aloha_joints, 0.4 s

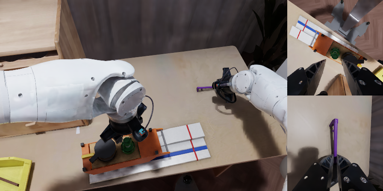R joints -15 -44 -23 -41 21 -12 30, 602 -424 22, 50 12 -86, 87 -4 50, 8. L joints -28 -71 30 -104 -31 15 -65, 349 7 208, 0 0 -100, -57 82 0, 43. Camera 88 -12 817, 54 -8 -84, -14 -99 0
[-0.492, -1.239, 0.517, -1.820, -0.533, 0.270, -1.135, 0.50, -0.267, -0.774, -0.408, -0.708, 0.375, -0.207, 0.523, 0.10]

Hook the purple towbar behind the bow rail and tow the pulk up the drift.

[-0.514, -1.180, 0.528, -1.859, -0.519, 0.250, -1.145, 0.70, -0.155, -0.626, -0.421, -1.017, 0.328, -0.047, 0.532, 0.00]
